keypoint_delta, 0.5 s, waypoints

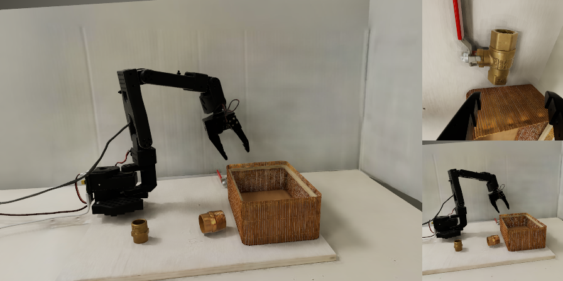R 36 193 729, 21 97 9, 95 -23 20, 41. Camera 272, -1 22 98, 100 6 0

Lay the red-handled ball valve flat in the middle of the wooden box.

R531502537472497486467515481
